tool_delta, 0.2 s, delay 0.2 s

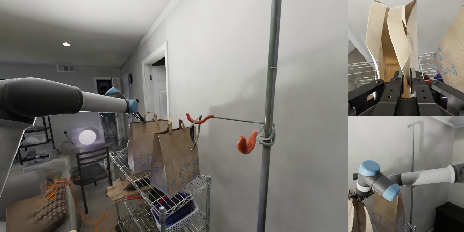R -232 181 974, 56 73 39, 52 5 -85, 8. Camera 554, -1 16 99, 100 3 0

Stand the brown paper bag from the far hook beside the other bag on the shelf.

R495500506499499499522
